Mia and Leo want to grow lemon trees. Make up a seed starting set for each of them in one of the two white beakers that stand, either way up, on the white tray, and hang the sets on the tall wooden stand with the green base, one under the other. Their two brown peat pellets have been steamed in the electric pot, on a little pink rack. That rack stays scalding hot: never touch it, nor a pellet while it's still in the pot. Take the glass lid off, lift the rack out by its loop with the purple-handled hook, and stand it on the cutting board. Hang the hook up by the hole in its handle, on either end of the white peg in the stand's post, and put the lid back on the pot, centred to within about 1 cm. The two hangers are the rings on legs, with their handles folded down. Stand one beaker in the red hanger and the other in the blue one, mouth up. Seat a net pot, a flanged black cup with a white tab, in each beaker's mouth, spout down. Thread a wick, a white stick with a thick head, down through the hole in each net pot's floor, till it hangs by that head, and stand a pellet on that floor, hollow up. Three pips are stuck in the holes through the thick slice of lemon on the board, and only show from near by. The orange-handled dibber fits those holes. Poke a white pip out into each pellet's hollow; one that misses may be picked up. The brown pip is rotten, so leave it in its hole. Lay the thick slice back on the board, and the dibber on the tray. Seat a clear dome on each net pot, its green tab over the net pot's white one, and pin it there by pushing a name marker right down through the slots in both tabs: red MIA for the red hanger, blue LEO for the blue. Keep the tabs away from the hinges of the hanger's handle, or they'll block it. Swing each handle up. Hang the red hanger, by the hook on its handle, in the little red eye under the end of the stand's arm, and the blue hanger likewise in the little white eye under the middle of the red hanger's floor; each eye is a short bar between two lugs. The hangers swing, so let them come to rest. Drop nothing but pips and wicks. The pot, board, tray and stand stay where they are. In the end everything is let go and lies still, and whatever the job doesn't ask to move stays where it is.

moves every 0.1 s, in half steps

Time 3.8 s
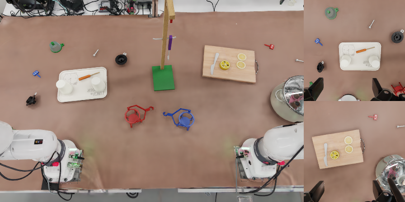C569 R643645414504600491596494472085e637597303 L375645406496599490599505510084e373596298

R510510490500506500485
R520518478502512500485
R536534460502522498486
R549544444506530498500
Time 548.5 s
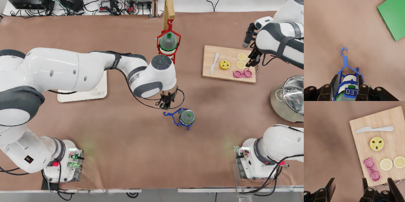C569 R618698380500600500539500592050e629594267 L520723333517598492549499587035e406606304

L472560474486482486500
L476554474488486486500
L482548474488488488500
L484546474490490490500e494508524
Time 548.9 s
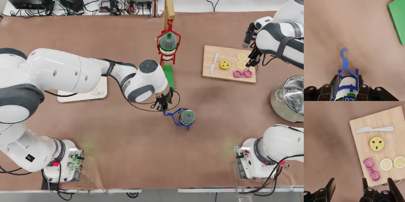C569 R618698380500600500539500592050e629594267 L519730332527596490542498591035e405606306

L488542474490492492500e496510526
L492538474490494494500
L494538474488494494500
L496538472488496494500
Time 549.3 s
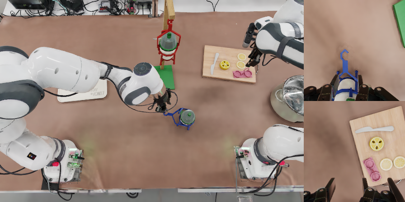C569 R618698380500600500539500592050e629594267 L518733332532594489539498592035e404607308

L496538472490496494500
L496536472490496496500
L496530472490498498500
L496522472492500500500
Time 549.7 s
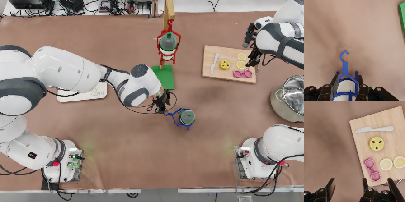C569 R618698380500600500539500592050e629594267 L518736332535593488536498593035e404608310

L498518474492500500500
L498516474494500500500
L496516472494502502500
L496514476
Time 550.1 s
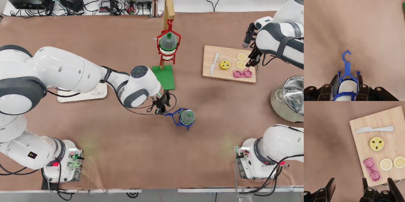C569 R618698380500600500539500592050e629594267 L518737330535593487537500593035e404608311

L498510486
L498506494
hold
hold
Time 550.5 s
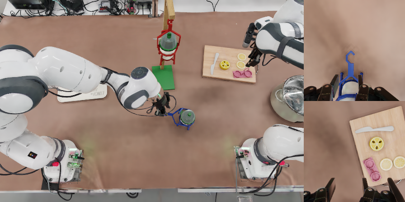C569 R618698380500600500539500592050e629594267 L517738329535593485537501593035e405609312

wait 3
L506512498
L512526496
L518542494
L524550496
L524544500
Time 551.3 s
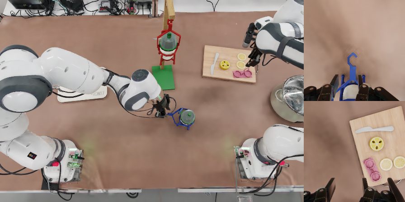C569 R618698380500600500539500592050e629594267 L518743327535592484537502593035e406611313

L524538504
L524532506
L524528508
L522526508
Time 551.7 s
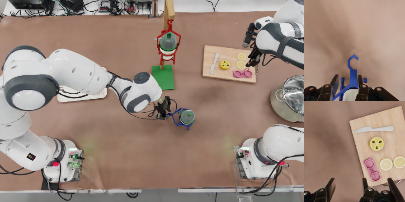C569 R618698380500600500539500592050e629594267 L519747326535592483537503593035e409614315

L522524508
L520524508
L520524508
L520526508
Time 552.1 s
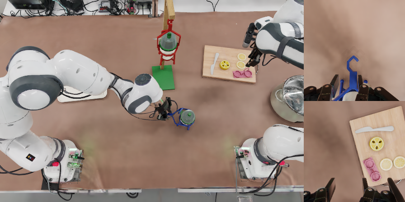C569 R618698380500600500539500592050e629594267 L521750326535592483537503593035e411615316

L518520510
L516516510
L516510510
L514506510
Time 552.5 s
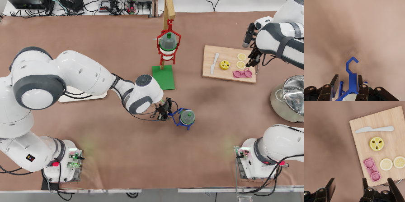C569 R618698380500600500539500592050e629594267 L521751326535592483537503593035e412617317

L512506510
L512506510
L510506508
L508504504
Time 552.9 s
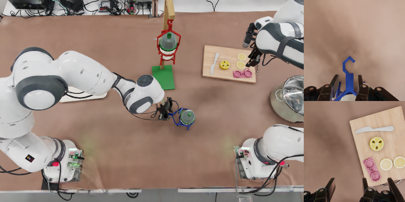C569 R618698380500600500539500592050e629594267 L522752327534593485538501593035e413617316

L506502502
hold
hold
hold
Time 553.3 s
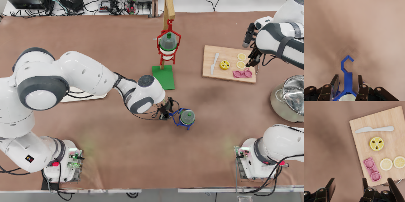C569 R618698380500600500539500592050e629594267 L523752327534593485537501593035e414618317

hold
hold
L498498500500500500465
L498498500500500500465
L498498500500500500465
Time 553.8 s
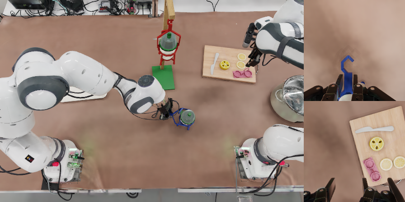C569 R618698380500600500539500592050e629594267 L523752327534593485537501593016e414618317

L498498500500500500481
L498498500500500500486
L498498500500500500486
L498498500500500500486
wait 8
L494492500504500506490
L490486502506500514490
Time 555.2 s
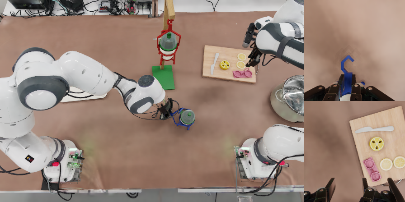C569 R618698380500600500539500592050e629594267 L523752327534593486537501593014e414617316

L484474506512502528490
L480462510516504540490
L480454516522510546490
L484450520524516548490
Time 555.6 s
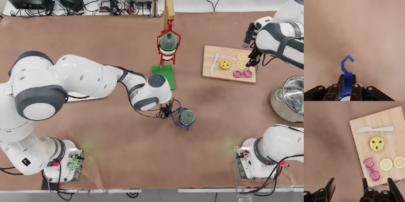C569 R618698380500600500539500592050e629594267 L521748328517598492540501592014e416614309

L492450524524522546490
L500452528522526544490
L510454532522530542490
L522458534522532538490
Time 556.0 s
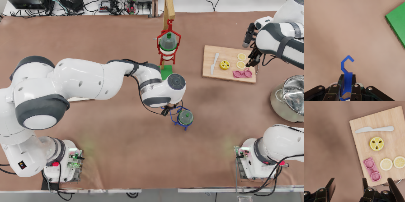C569 R618698380500600500539500592050e629594267 L518740332494600504551500586014e420614303

L534464532524536534490
L542470530522540532490
L548472526522542532490
L548474524522544532490
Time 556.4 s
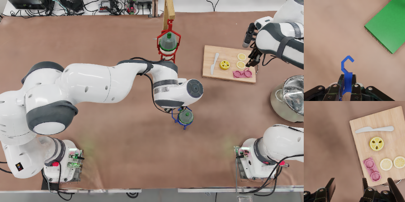C569 R618698380500600500539500592050e629594267 L521734337480596520565498576014e426618301

L550474522522546530490
L550476520524548528490
L548476516524548528490
L548476514526548528490
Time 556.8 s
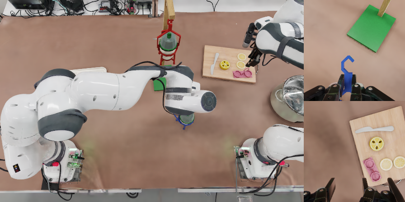C569 R618698380500600500539500592050e629594267 L527729341476589538580497560014e431622297

L546476510526548526490
L548476506528548524490
L546476502528548524490
L544476500530546522490
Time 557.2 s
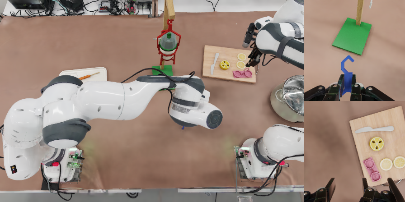C569 R618698380500600500539500592050e629594267 L533724342479580557592496539014e435625293

L542476496532546520490
L540478492532546520490
L536478488534546518490
L532478484534546516490
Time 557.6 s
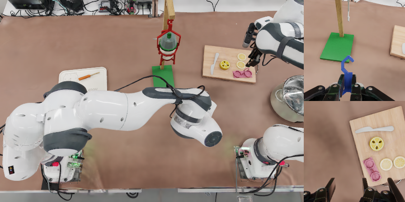C569 R618698380500600500539500592050e629594267 L540720341489567574598496519014e436625288

L530480480534548512490
L524480476534546510490
L514480472534544508490
L506478470536542504490
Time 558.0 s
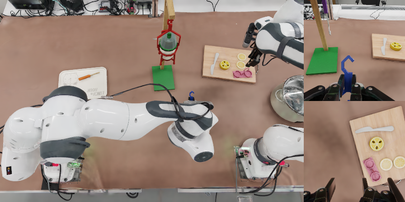C569 R618698380500600500539500592050e629594267 L547717339505551586600498495014e436624284

L500478466538540500490
L496478462538540498490
L490476460538536496490
L484476458538534494490
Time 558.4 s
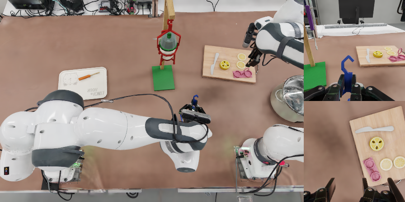C569 R618698380500600500539500592050e629594267 L550713334525532591597498474014e434621279

L478474458542530490490
L472468458544526488490
L466464456548520486490
L464460454550516484490
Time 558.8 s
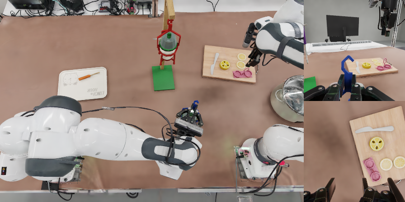C569 R618698380500600500539500592050e629594267 L548710327540510591592498460014e433620274

L452456476546508484490
L446454499544504484490
L442458535534500488490
L437464561524500494490
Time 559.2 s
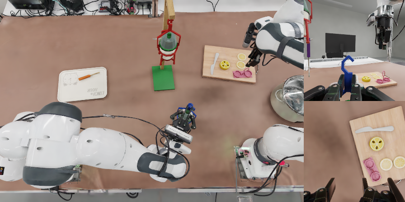C569 R618698380500600500539500592050e629594267 L541707327543491590590498457014e433620270

L447468559514498498490
L437460555510496500490
L426448549508494500490
L434444535506494500490
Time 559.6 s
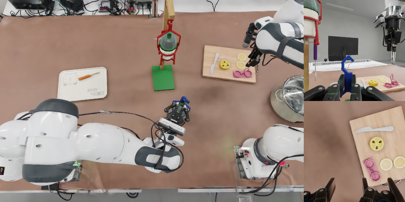C569 R618698380500600500539500592050e629594267 L534707335542488590591498458014e432618272

L416428511506488502490e438440513
L402414491504484502490e424432507
L390410483504480502490
L380412485502476504490
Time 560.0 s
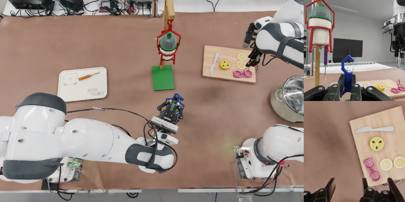C569 R618698380500600500539500592050e629594267 L525700335537488592592496462014e425612273

L388422493502476506490
L386428507502476508490
L386434517504474510490
L392442521504474510490
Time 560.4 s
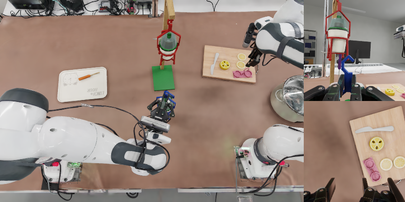C569 R618698380500600500539500592050e629594267 L512693336530488595595495469014e416605273

L392448533502474510490
L394452545502474510490
L402456549502474510490
L405462563502474510490
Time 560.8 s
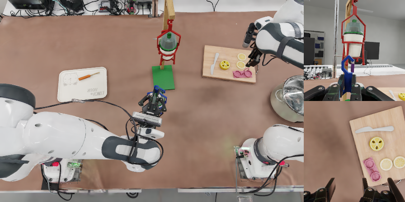C569 R618698380500600500539500592050e629594267 L501690342523489597597496477014e410602275

L411468573500472510490
L421474571500474510490
L435484577498474510490
L447494581498474510490
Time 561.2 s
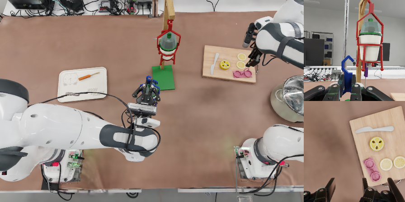C569 R618698380500600500539500592050e629594267 L493689353514488598599496485014e408601277

L459498576496476508490
L477506580498476508490
L497514584498474508490
L511518580498476508490
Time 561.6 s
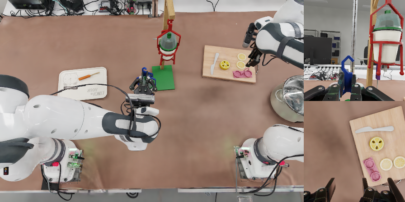C569 R618698380500600500539500592050e629594267 L488690363507490599600495493014e409601280

L527528580498476510490e570544537
L535534576498476510490e576550537
L535532564498478510490
L538528552500480510490
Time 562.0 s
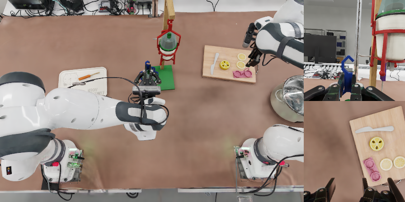C569 R618698380500600500539500592050e629594267 L492695375499491600600495501014e417607285

L538520538500482510490
L530514526498484510490
L528506518498484510490
L522502512498484508490
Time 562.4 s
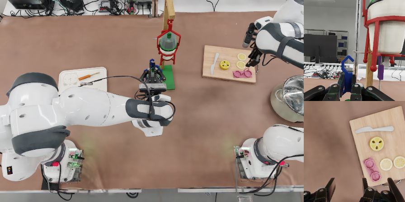C569 R618698380500600500539500592050e629594267 L497697379496491599600496503014e423612287

L520498510498486508490
L512498508498486508490
L510498506498488510490
L510498504498488510490
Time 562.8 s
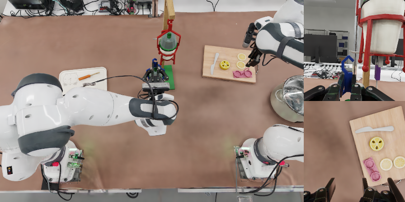C569 R618698380500600500539500592050e629594267 L500697380496490599600495504014e425613288

L512498504498488510490
L514498504496488510490
L510498502496488510490
L504498502496488508490
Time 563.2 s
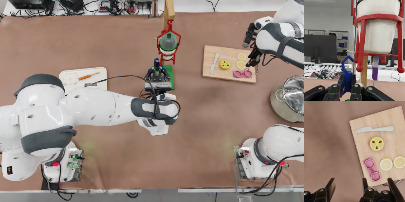C569 R618698380500600500539500592050e629594267 L502697381496490599600496504014e426614288

L500500502498488508490
L496500502498488508490
L496500502498488508490
L494498502498488508490
